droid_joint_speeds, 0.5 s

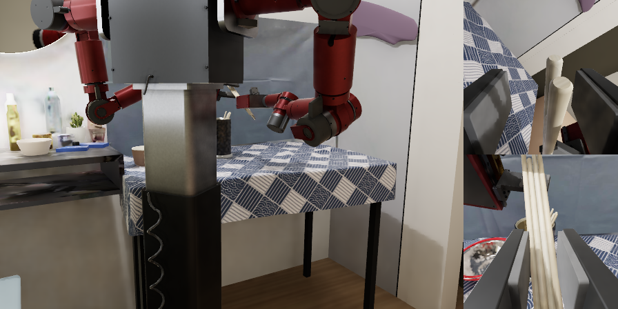R joints 122 -96 30 62 -33 -1 -121, 471 25 235, 58 81 -9, 81 -59 -2, 17. L joints -94 -94 130 -110 -9 33 -47, 529 107 285, 69 -71 -14, -32 -48 82, 41. Camera -817 -560 295, 88 44 -18, 45 -89 0

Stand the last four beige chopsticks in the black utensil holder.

[0.06, -0.04, -0.02, -0.05, 0.02, -0.02, 0.02, 0.86, 0.00, 0.00, 0.00, 0.00, 0.00, 0.00, 0.00, 0.49]
